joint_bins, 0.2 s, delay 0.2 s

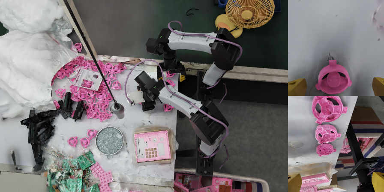R joints -21 91 61 -83 -23 59, 190 -162 112, -20 50 -85, -98 -14 14, 78. L joints -40 108 72 -39 -12 -59, 325 -70 54, 33 -2 -94, 32 -94 13, 72. Camera 295 203 1088, 2 -27 -96, -100 -8 0

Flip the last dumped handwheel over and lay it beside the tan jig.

121 122 119 132 107 130 211 128 138 129 129 131 126 196
